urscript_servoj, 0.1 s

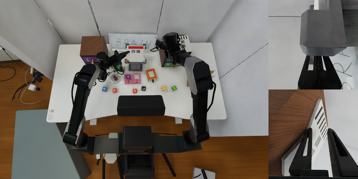R joints 17 127 -93 -4 -33 -68, 565 -254 197, 79 -31 -53, 49 -21 85, 28. L joints -17 150 -79 -75 -43 93, 525 42 143, 49 -87 0, 0 0 -100, 6. Camera -10 8 983, 32 0 -95, -2 -100 0
servoj([0.2997, 2.2207, -1.6149, -0.0640, -0.5723, -1.1868]) # right
rq_move(182) # right
servoj([-0.3025, 2.6174, -1.3756, -1.3146, -0.7437, 1.6183]) # left
rq_move(241) # left

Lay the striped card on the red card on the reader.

servoj([0.2995, 2.2207, -1.6149, -0.0627, -0.5724, -1.1870]) # right
servoj([-0.3000, 2.6195, -1.3816, -1.3126, -0.7540, 1.6159]) # left
rq_move(202) # left
